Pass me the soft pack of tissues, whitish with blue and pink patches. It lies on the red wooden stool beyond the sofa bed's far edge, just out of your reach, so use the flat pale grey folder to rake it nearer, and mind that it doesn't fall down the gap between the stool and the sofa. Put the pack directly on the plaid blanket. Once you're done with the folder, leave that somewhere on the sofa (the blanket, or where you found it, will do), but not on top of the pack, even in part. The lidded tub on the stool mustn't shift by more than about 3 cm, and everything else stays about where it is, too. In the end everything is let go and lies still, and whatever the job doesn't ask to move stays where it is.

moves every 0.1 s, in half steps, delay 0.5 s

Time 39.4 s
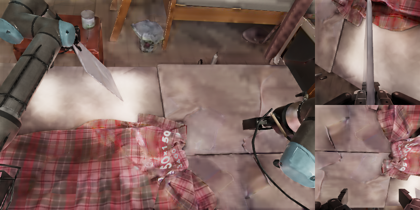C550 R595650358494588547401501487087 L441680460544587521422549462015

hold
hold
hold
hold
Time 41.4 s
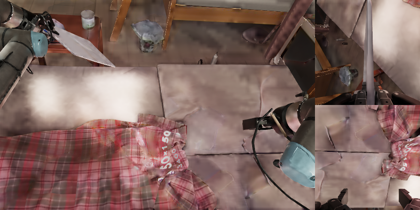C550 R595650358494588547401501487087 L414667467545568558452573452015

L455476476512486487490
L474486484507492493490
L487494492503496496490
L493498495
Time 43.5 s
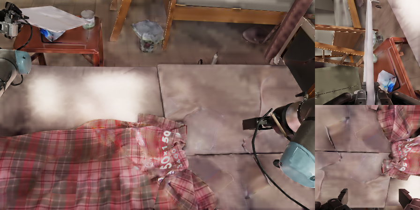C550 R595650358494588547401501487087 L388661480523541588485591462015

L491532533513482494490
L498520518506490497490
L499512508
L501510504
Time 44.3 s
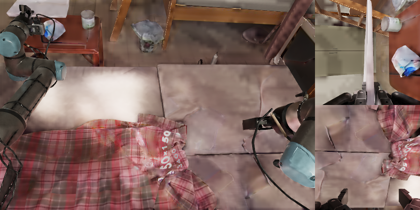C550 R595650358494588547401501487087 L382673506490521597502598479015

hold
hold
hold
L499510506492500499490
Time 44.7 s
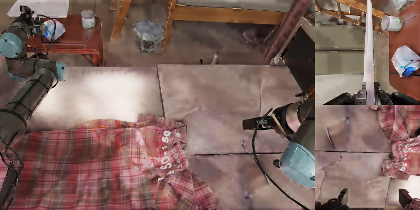C550 R595650358494588547401501487087 L382674506490521597502598480014

L498518514486500498490
L498522518484500498490
L497528522480500497490
L494532525478500499490
L494534527476500499490
L494536529474500498490
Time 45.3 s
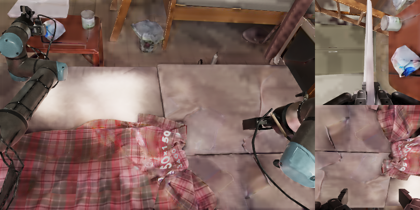C550 R595650358494588547401501487087 L382675507490522597502598479014

L494532525478500497490
L496536526478500497490
L497538524478500497490
L497540524478500497490
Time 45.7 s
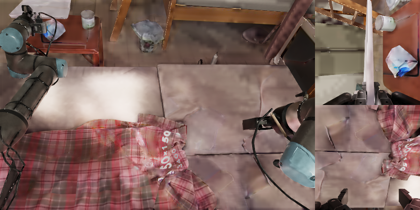C550 R595650358494588547401501487087 L382678510490530595503595470014

L495536520480500497490
L496538512484500498490
L495540503488500498490
L496534499492500499490
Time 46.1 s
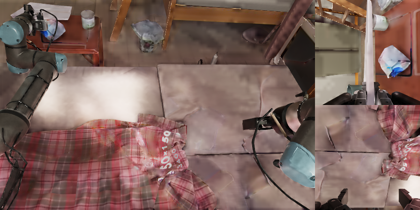C550 R595650358494588547401501487087 L382682513490540591504592461014

L496526485
L495520475
L496510473
L491498466
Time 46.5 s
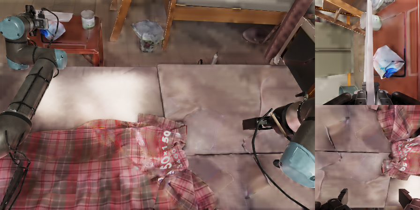C550 R595650358494588547401501487087 L381687515491547588505588453014

L487498462
L487498464
L483496461
L481496459
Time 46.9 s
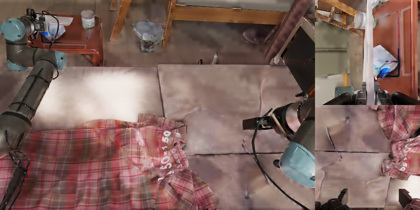C550 R595650358494588547401501487087 L381691514491549587505587452015

L481496461
L479496459
L479496459
L479496461
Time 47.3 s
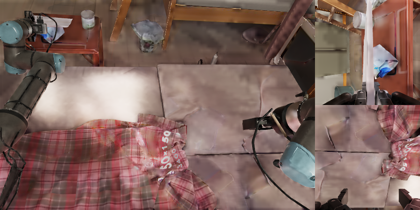C550 R595650358494588547401501487087 L380691510491549587505587452015

L479496459
L479496459
L481496461
L479496461
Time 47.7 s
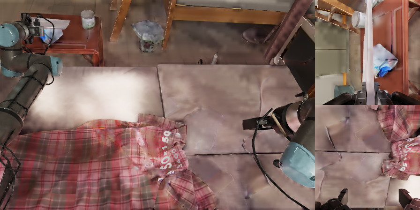C550 R595650358494588547401501487087 L378691505491549587505587452015

L481496461
L481496461
L484496470
L486496470
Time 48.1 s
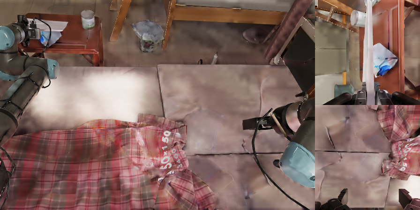C550 R595650358494588547401501487087 L376691501491549587505587452015

L488496472
L488496472
L489496474
L489496476
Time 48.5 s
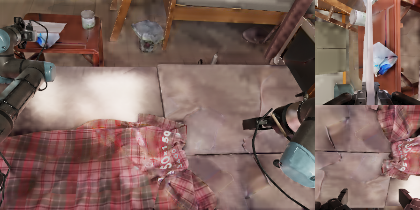C550 R595650358494588547401501487087 L374691497491549587505587452015

L491496479
L493496479
L495496481
L495496481
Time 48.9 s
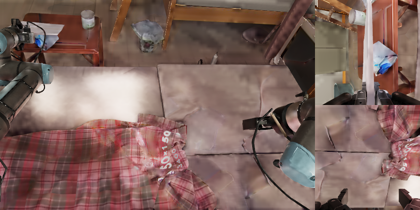C550 R595650358494588547401501487087 L372691493491549587505587452015

L494496483
L496496483
L496496485
L496496487
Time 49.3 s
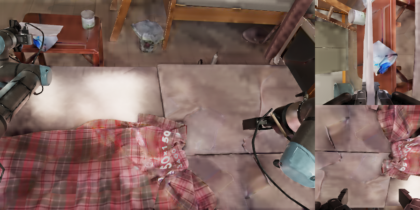C550 R595650358494588547401501487087 L372691491491549587505587452015

L496496487
L495496489
L497496490
L497496490
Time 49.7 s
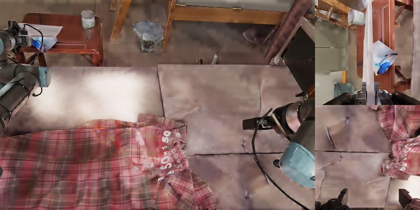C550 R595650358494588547401501487087 L371691489491549587505587451015

L497496490
L497496490
L495496489
L495496489
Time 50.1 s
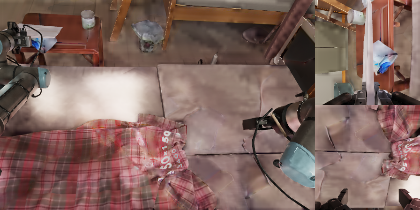C550 R595650358494588547401501487087 L371691488491549587505587451015

L495496489
L495496489
L497496492
L497496494
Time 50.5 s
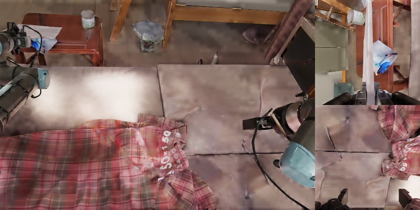C550 R595650358494588547401501487087 L371691487491549587505587451015

L499496496
L498496498
L498496498
L498496498
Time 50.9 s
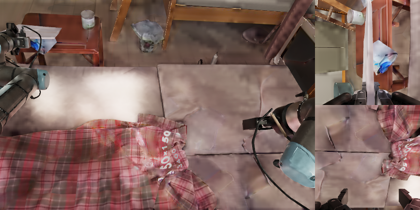C550 R595650358494588547401501487087 L371691486491549587505587451015

L498496500
hold
hold
hold
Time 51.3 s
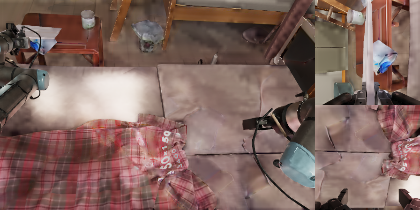C550 R595650358494588547401501487087 L370691485491549587505587451015

hold
L503498494
L504500488
L504500486
L502502486
L503500490
L503498492
L503486496508500501490
L502474498516500502490
L502466498520500503490
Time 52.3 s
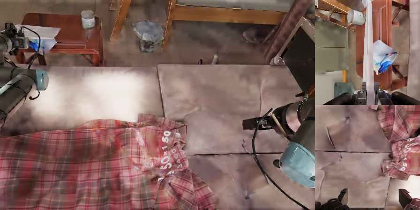C550 R595650358494588547401501487087 L370690484491548587505587452015

L500458500524500503490
L500456500524500503490
L500464500522500503490
L502476500514500502490
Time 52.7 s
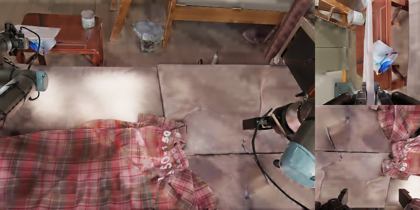C550 R595650358494588547401501487087 L371689483491547588505588453015

L502490500508500501490
hold
L502508500
L502510500
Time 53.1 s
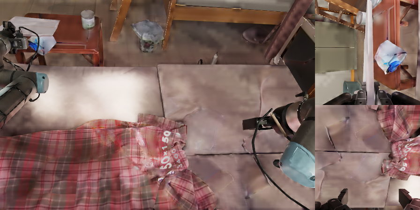C550 R595650358494588547401501487087 L370683483490538592504593462015

L502510500
L502508500
L500506500
hold
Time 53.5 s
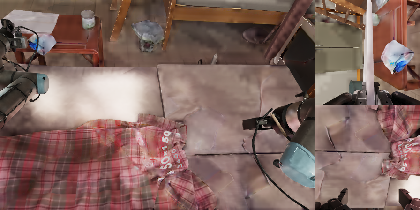C550 R595650358494588547401501487087 L370681483490534593503594466015

hold
hold
hold
hold
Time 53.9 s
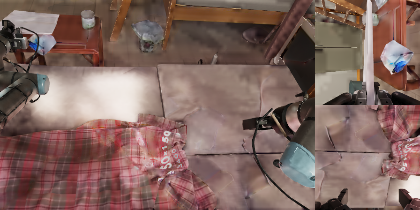C550 R595650358494588547401501487087 L371682483490534593503594466015

L511494493500506500490
L546486474496518501490
L595476442494538503490
L647456399489560505490
L696446351489582505490
L665454369492568503490
L680448335492578501490
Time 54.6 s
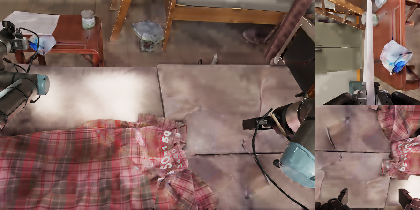C550 R595650358494588547401501487087 L372683483491535593503594465015

L684446307494580499490
L647456341496564499490
L648452321498566498490
L631456326501560496490
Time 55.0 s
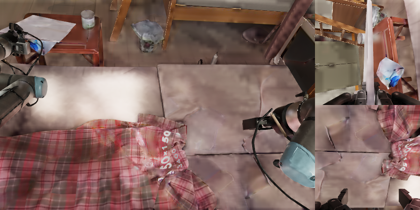C550 R595650358494588547401501487087 L389679471514539591492592461015

L608462349501552496490
L576472389501536496490
L546480430500524498490
L526488461500512500490
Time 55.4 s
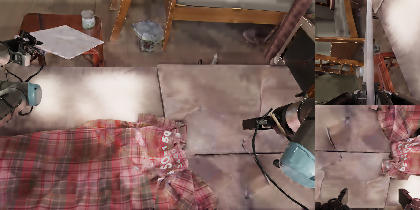C550 R595650358494588547401501487087 L409673451540542582481591463015

L513490482500506500490
L507492491
L505494495
L503494496
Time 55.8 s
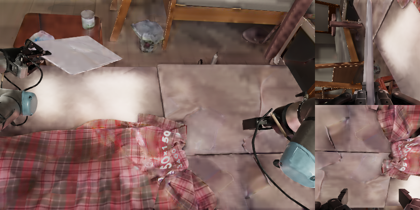C550 R595650358494588547401501487087 L420670436555541573475591467015

hold
hold
hold
hold
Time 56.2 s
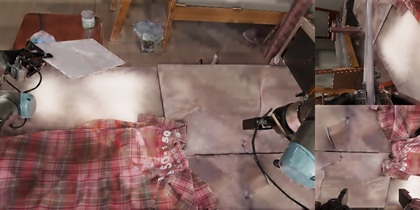C550 R595650358494588547401501487087 L422669433557541571474591468015

hold
hold
hold
hold
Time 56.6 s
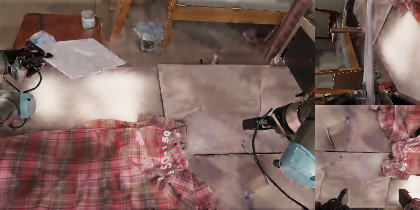C550 R595650358494588547401501487087 L422668432558541571474591468015

hold
L504520515500504500490
L514568542500514502490
L528636577497528504490
L538706602497540504490
L533682585497536504490
L535716584498540502490
L531718571500538500490
L525696556500534498490
L517646537500524498490
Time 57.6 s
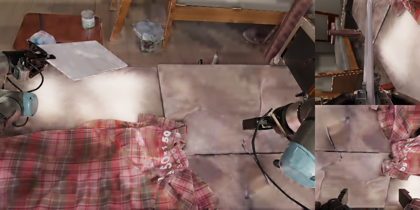C550 R595650358494588547401501487087 L424678438562542566471591470014

L511594520500516498490
L505552509500508498490
L503526505
L502514502
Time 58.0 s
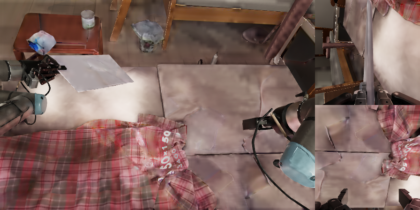C550 R595650358494588547401501487087 L428703449571543555466590474014

L500506500
hold
hold
hold
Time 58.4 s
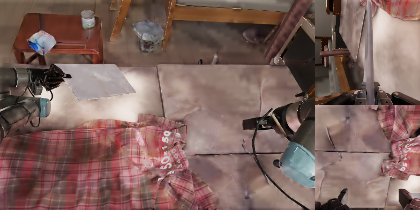C550 R595650358494588547401501487087 L430714451575542551465591476014

hold
hold
L504506503497500506490
L505514505493500509490
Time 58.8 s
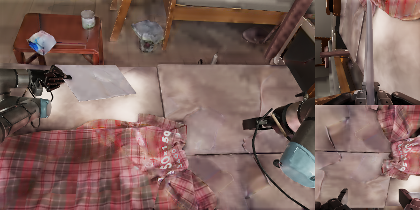C550 R595650358494588547401501487087 L430715451575542551465591477014

L505526505490500513540
L505532505490500517540
L502538502489500519540
L500542502489500519540
L498544500490500517529
L496544497490500515515
L494544497490500515500
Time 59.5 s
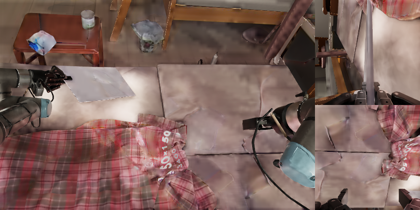C550 R595650358494588547401501487087 L430717452574545549463589475015

L493546495490500515500
L495534495492500511500
L493534495493500509500
L491534493495500509500
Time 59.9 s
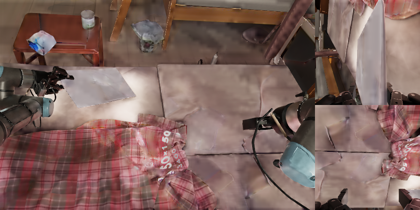C550 R595650358494588547401501487087 L430722452571553547456585471054

L489538492495500509500
L487544490495500509500
L489538492495500507500
L489540490493500509500
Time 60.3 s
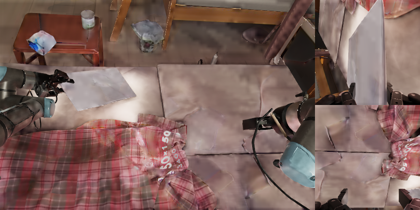C550 R595650358494588547401501487087 L429728451567559545451581467054

L489544490493500509500
L487546490493500509500
L487548490493500509500
L491542493495500507500
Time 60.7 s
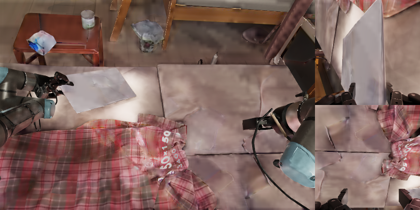C550 R595650358494588547401501487087 L428732451565562544449579466054

L487540490495500507500
L486540488495500507500
L482542485493500509500
L482540485493500509500
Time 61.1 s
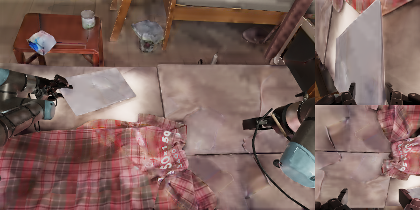C550 R595650358494588547401501487087 L426737450563565542446576464054

L476532483495500507500
L470524480495500505500
L465516477
L469508480
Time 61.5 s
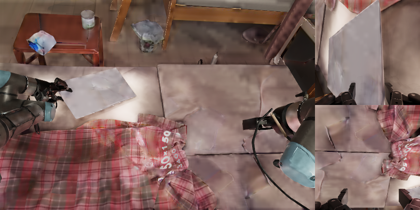C550 R595650358494588547401501487087 L424741448561568541443573462054

L469494480500496502519
L469482480500494502519
L468476481500490502519
L474466486498486502519
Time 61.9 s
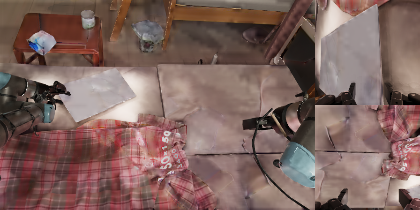C550 R595650358494588547401501487087 L421746446559571539441571461054

L479458491497484504506
L485452494497482504500
L486450496497482506500
L492458499497484504500
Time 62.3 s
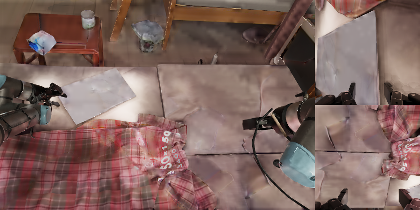C550 R595650358494588547401501487087 L418745444558571540441570460068

L492456499497484504500
L492456499497484504500
L494462499497486504500
L496472499498490502500
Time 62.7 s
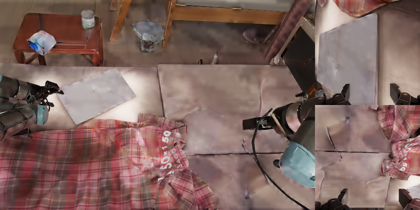C550 R595650358494588547401501487087 L415741443554572543443569455074

L498482500498494502500
L500490500
L500494500
L500496500
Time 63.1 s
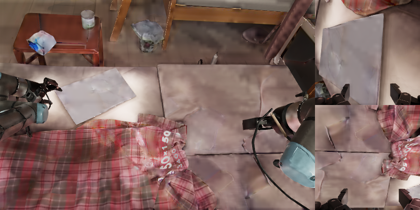C550 R595650358494588547401501487087 L414736442551574545445568451074

L500496500
hold
hold
hold
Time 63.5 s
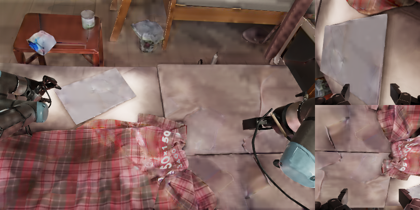C550 R595650358494588547401501487087 L414734442549574546446567449074

hold
hold
L494500517502494500500
L473504565508480503500
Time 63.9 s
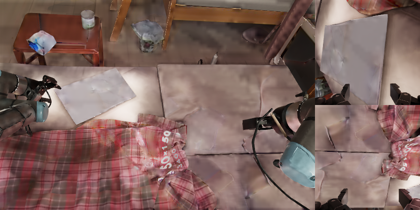C550 R595650358494588547401501487087 L414733442548575546446567448074

L442504631516460504500
L406508697524436503500
L373502747535416497500
L391500703529430496500
L372492710538420489500
L362484699543416482500
L353478688550412477500
L359476660550416473500
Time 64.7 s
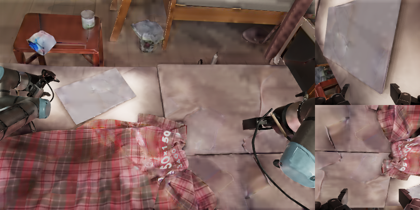C550 R595650358494588547401501487087 L408733456540572556453569445074

L385480615542434475500
L419488572529454482500
L450496538518474488500
L473502519509486493500
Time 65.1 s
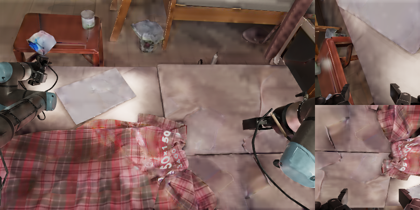C550 R595650358494588547401501487087 L391731486517559579478580445074

L487506508505494497500
L494508503
L496508501
L496508499
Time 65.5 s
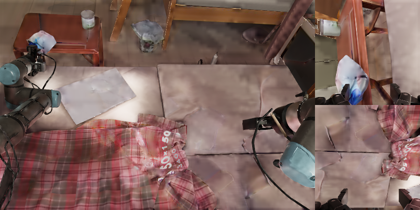C550 R595650358494588547401501487087 L379728498500545589497589455074

L498506500
L498504498
hold
hold
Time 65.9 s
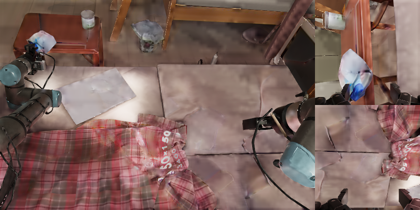C550 R595650358494588547401501487087 L377728500497542591501591458074

hold
hold
hold
L502496500
